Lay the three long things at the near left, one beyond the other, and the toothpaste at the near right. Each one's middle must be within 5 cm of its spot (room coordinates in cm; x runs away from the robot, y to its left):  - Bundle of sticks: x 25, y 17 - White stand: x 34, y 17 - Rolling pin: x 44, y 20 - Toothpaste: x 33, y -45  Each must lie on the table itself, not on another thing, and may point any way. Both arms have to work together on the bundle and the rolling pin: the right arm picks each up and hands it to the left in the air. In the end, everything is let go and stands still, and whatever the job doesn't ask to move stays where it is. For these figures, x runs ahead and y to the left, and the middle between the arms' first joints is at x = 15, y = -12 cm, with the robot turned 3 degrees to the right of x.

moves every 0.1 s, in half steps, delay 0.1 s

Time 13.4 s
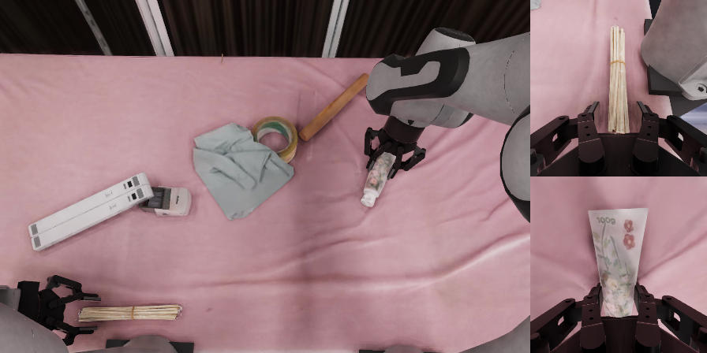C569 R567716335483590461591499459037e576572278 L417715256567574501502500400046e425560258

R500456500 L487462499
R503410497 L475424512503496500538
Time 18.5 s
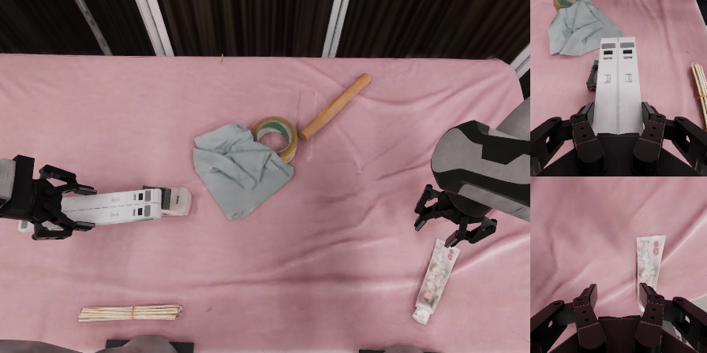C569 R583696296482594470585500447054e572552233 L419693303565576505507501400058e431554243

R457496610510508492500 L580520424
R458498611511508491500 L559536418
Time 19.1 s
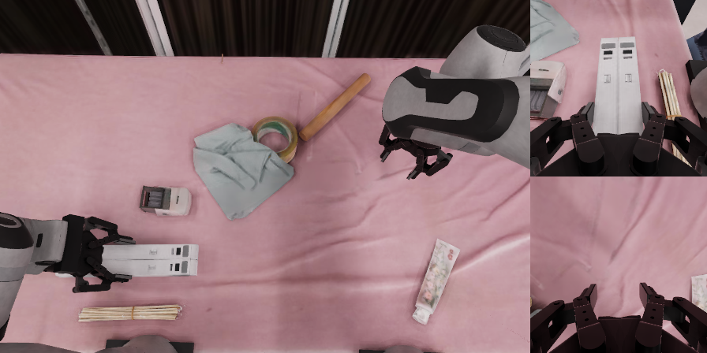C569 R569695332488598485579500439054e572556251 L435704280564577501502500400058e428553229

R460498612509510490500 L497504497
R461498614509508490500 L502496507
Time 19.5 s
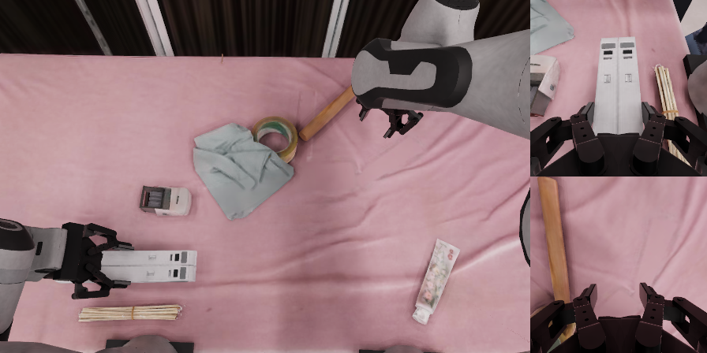C569 R559694356493600493575501434054e570562264 L434705278564577501502500400058e428553232

R465504612507508490500 Le504500501
R469528602505506491500 Le506498503
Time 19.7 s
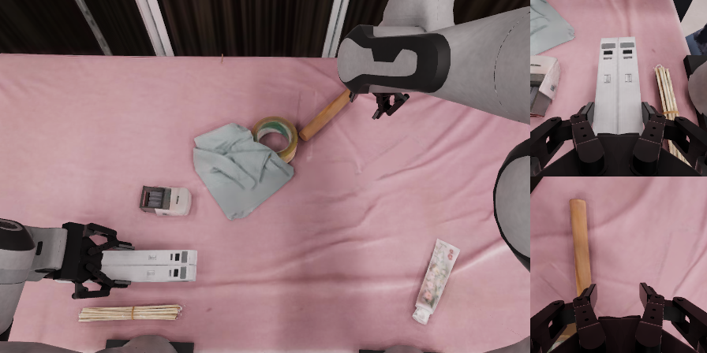C569 R555694368496600497573501432054e568566271 L435705279564577502502501400058e429553231

R473546592504504493500
R487556559
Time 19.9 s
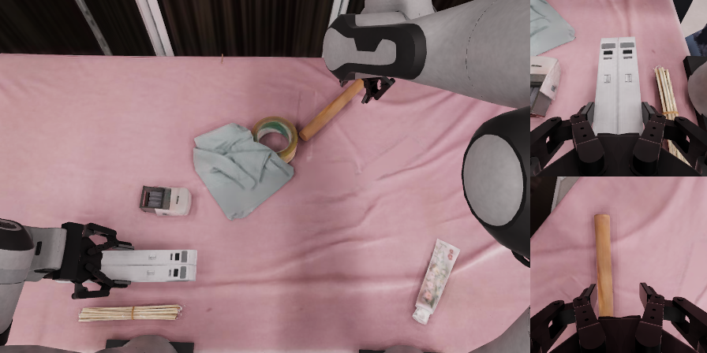C569 R551698378498600499572500431054e566572279 L435705279564577502502501400058e429553231

R496550537
R505522513
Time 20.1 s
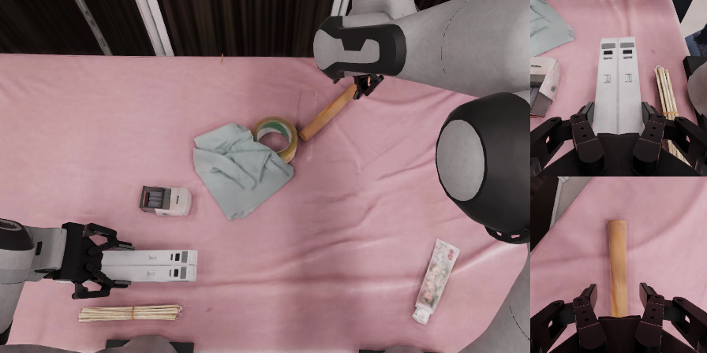C569 R549705383499600499572500430054e565578285 L435705279564577502502501400058e429553231

R506502505
R504492501
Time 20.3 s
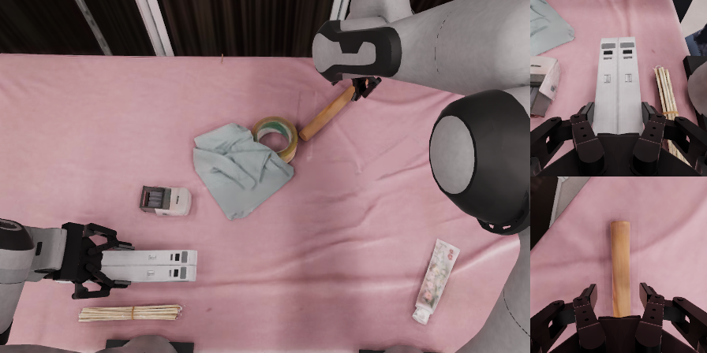C569 R549707385499600499572500430054e565580286 L435705279564577502502501400058e429553231

R506494500
R506498500
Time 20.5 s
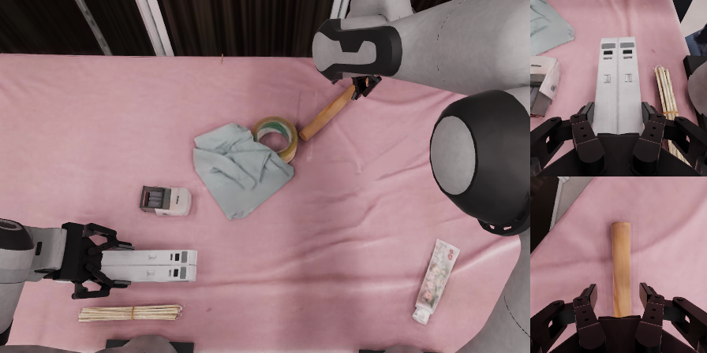C569 R549706385499600499572500430054e565580286 L435705279564577502502501400058e429553232

R504498501
hold
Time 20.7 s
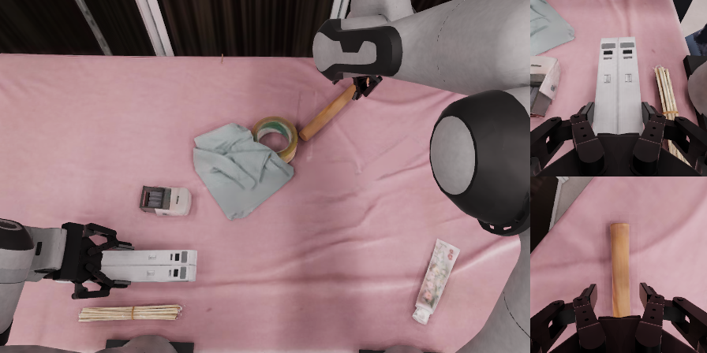C569 R549706385500600499572500430054e565580286 L435705279564577502502501400058e429553232

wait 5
R503520497 L500520500
R507538495501500499500 L500538500
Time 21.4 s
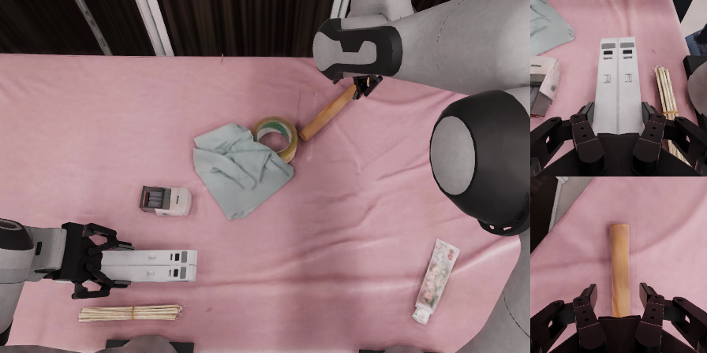C569 R549706385500600499571500430054e565580286 L435705279564577502502501400058e430553234

R506550497 L499548499
R501544501 L500540503
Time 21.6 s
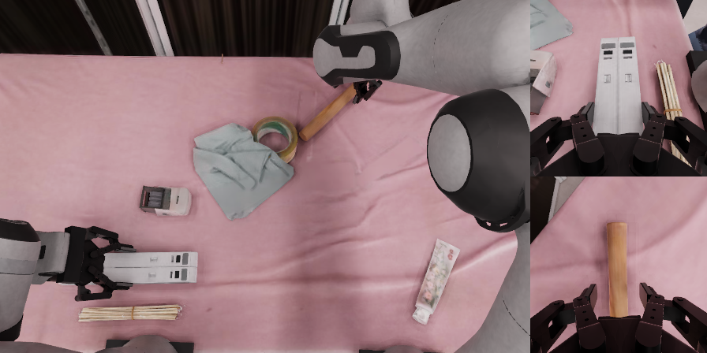C569 R551713384500600499572499430054e565582288 L435711278564577501501500400058e433555247

R499524501 L500524506
R500514503 L500516500
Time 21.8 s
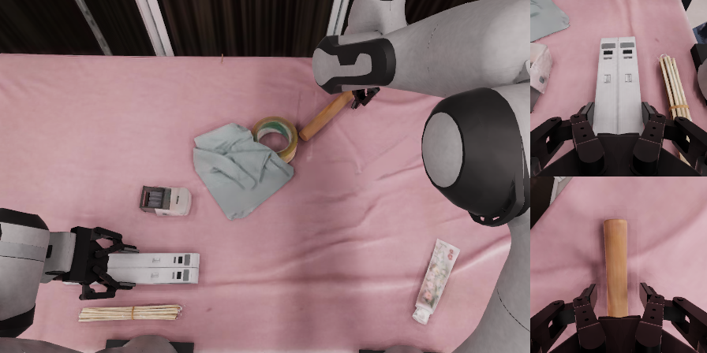C569 R550715384500600499572499430054e565583289 L435714278564577501501500400058e435556255

R500508503500500500460 L500506500501498499518
R500508503500500500460 L499502501501498499518
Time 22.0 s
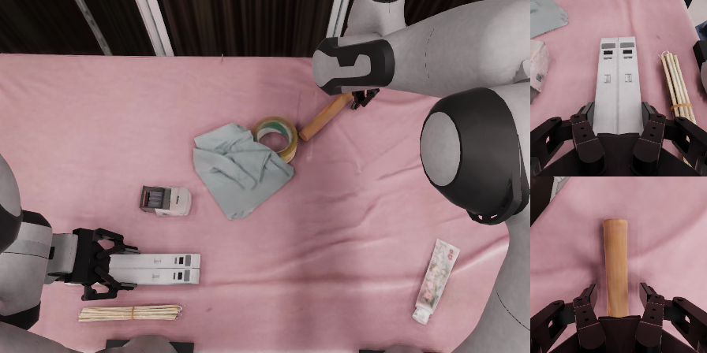C569 R550716384500600499572499430053e565584289 L435715279564577502502501400058e436558258

R500504503500500500460 L499502499500500500518
R500502500500500500460 L499502499499500501512
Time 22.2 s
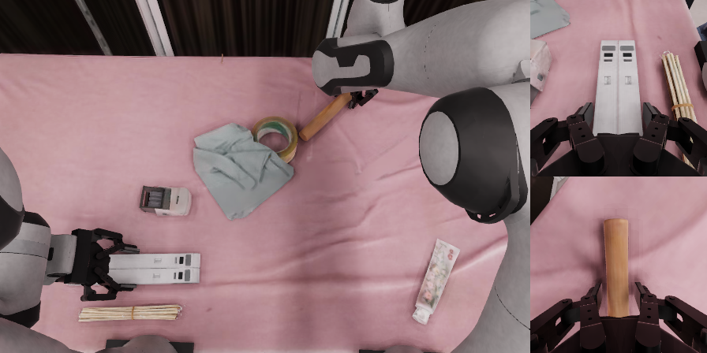C569 R550717384500600499572499430037e565584290 L435715279565576502502501400068e436558259

R499500501500500500467
R500502500500500500474
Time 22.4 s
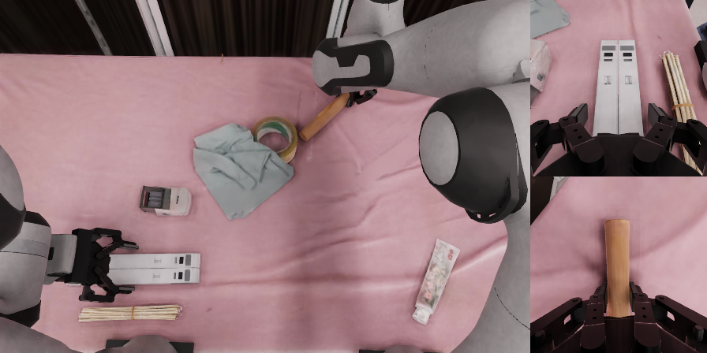C569 R550717384500600499572499430026e565585290 L435715279565576502502501400076e436558259

R500502500500500500474
R500502500500500500474
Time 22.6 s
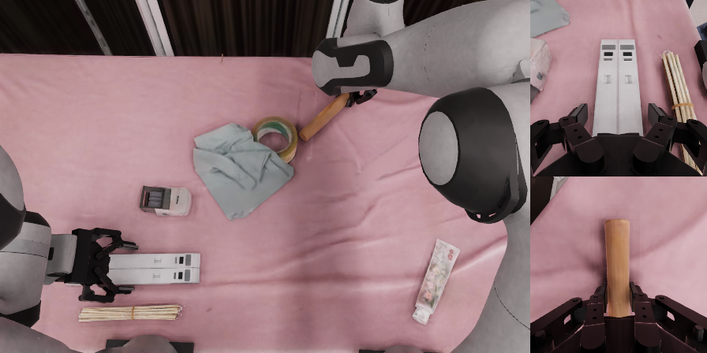C569 R550717384500600499572499430026e565585290 L434715279564576502502501400076e437558259

hold
hold
R500478500 L494478500
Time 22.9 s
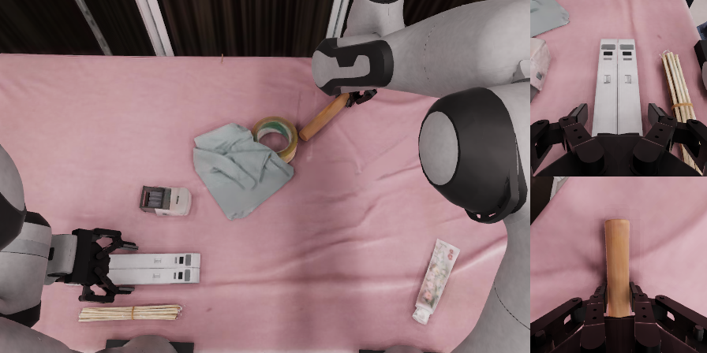C569 R550717384500600499572499430026e565584290 L434715278564577502503501400076e436558259

R500454500501500501490 L489458501
R497410494501506501490 L479416508501500499478
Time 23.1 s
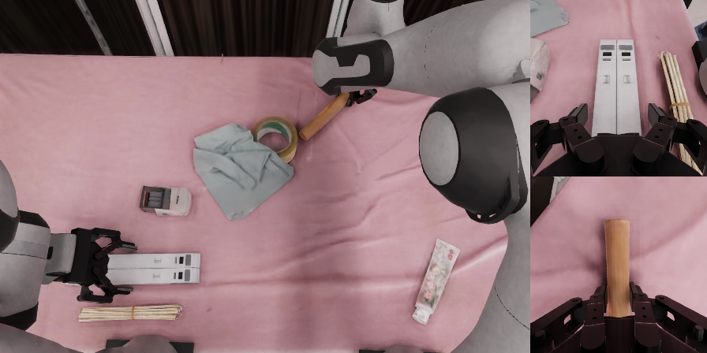C569 R550713385501600500572500430026e565582288 L433712279564577501502500400076e433556249

R491384486501510501490 L472394510501500499478
R463402455500518500490 L469380531500500500481e479506283
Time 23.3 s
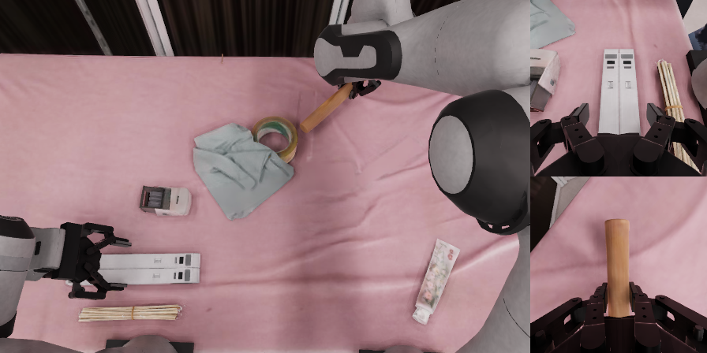C569 R550705384500600501569500428026e565578285 L432705280565576502502501400068e430554235

R440432429499526501490 L470378548499500501490e509514354
R421476406499528501490 L499404567
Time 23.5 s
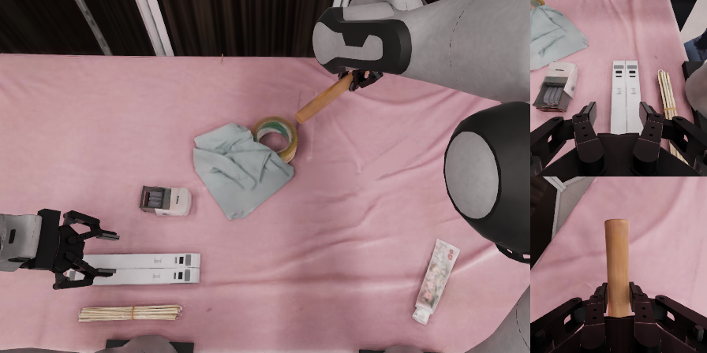C569 R546694379500600500563500423026e564572278 L429692284565576504503502400054e427555214

R422488407500530500490 L528430582496504499500
R424494409501532499490 L562454586
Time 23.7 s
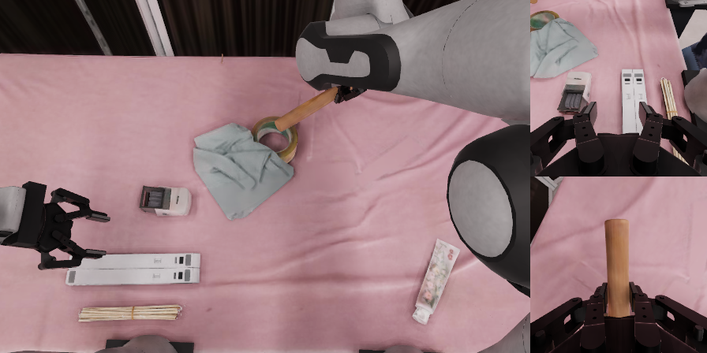C569 R537692370500600500554499416026e561567272 L430682291565576502502501400054e428556209

R421492409503534500490 L573466580
R422490407503534500490 L590484574
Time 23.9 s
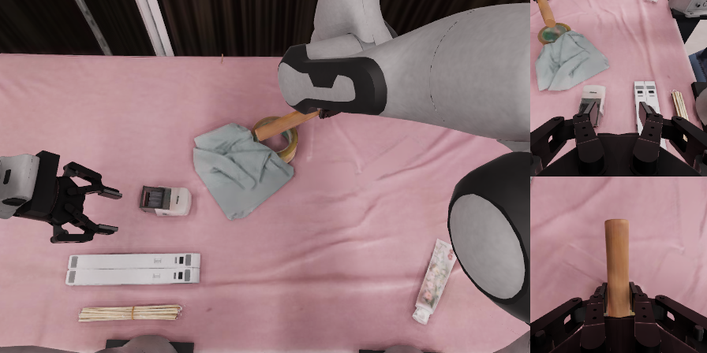C569 R529692360501600500543499410026e559564266 L437677300566575502502501400054e428555212

R426490406500534500490 L594492575
R424492409500532500490 L591494572500500497500
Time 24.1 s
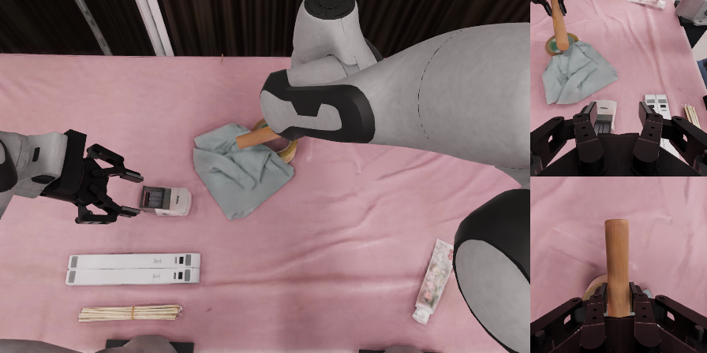C569 R521691350501600500531500405026e557561261 L447676308566575501502501400054e428554216

R422492410501530501490 L585492570
R424492411501528501490 L563492555
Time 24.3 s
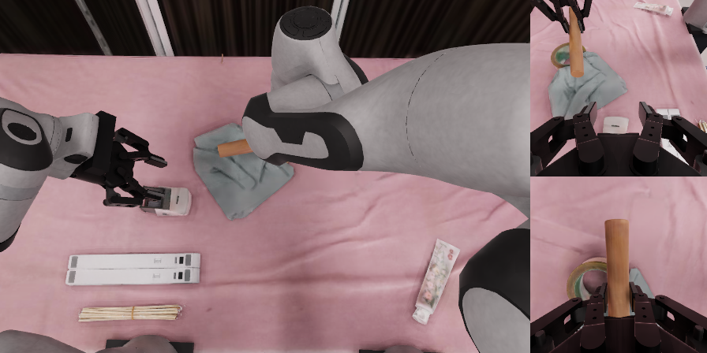C569 R512691341501600500519499402026e556559256 L456675315567575501501500400054e429553222

R430492414501524501490 L550494543
R445492433500516500490 L521498519
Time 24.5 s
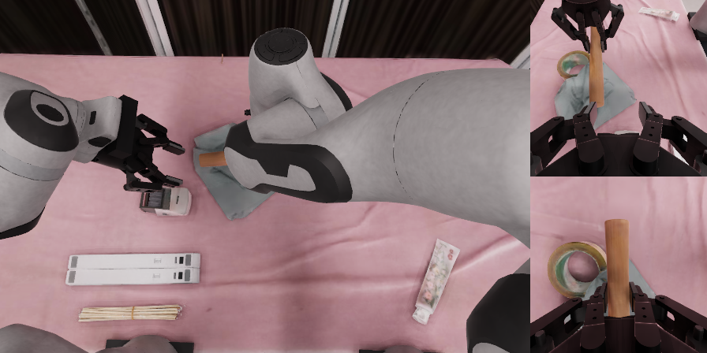C569 R504690332501600500509500400026e555558252 L463674320567575501501501400054e431553227

R459494449500512500490 L505500507
R483496477500506500490 L494500500
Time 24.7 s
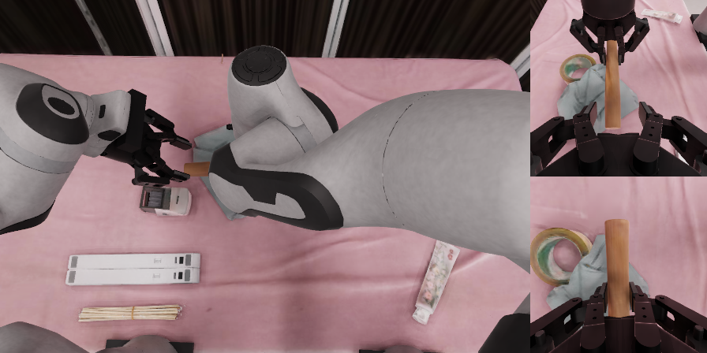C569 R498690325501600500504500400026e554557249 L465674322567575501501500400054e432553229

R498496493
R504498501
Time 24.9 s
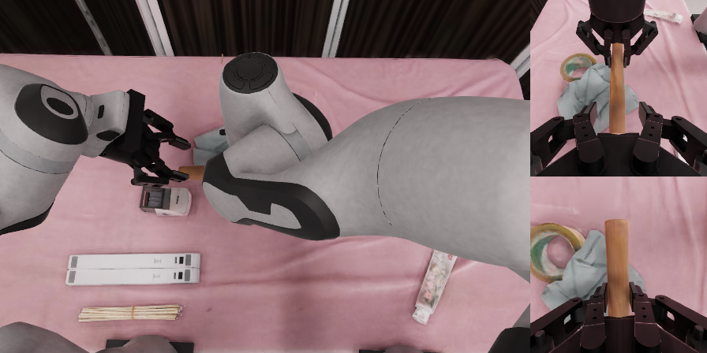C569 R497689323501600500502500400026e554557248 L465674322567575502502500400054e432553229

hold
hold
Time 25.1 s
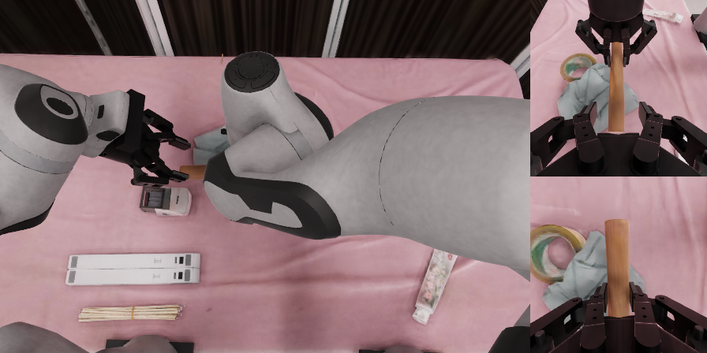C569 R497689323501600500502500400026e554557248 L465674322567575502502501400054e432553229

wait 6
L523526502
L544550502
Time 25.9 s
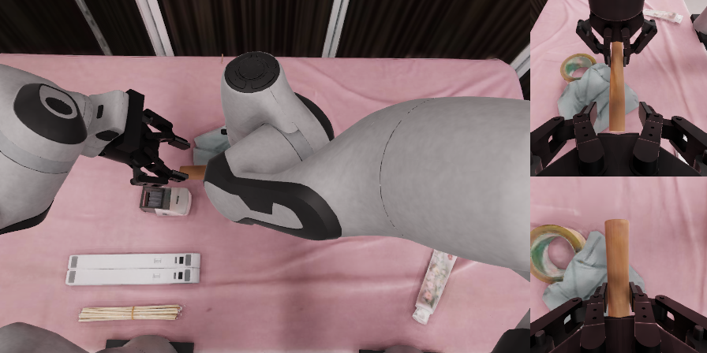C569 R497689323501600500502500400026e554556248 L465674322567574501501501400054e432553230

L558570504
L553566508
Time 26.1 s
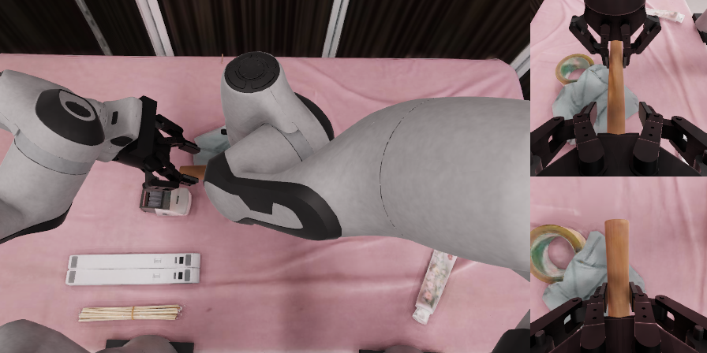C569 R497689323501600500502500400026e554556248 L470680322567574501501500400054e435552235

L533538508
L516522506
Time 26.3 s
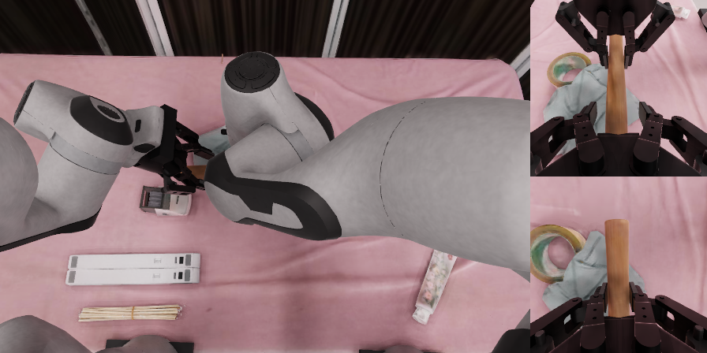C569 R497689323501600500502500400026e554556248 L476686322567575501501500400054e440553242

L506508505501498499460
L503506503500498500460
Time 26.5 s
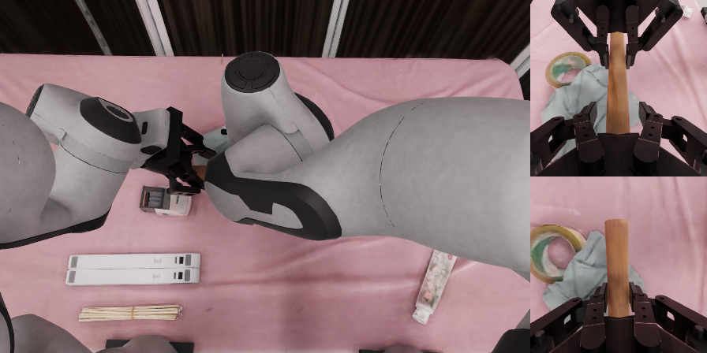C569 R497689323501600500502500400026e554556248 L477688323567574501501500400052e441553244

L501506501500498500460
L501502501501498501460
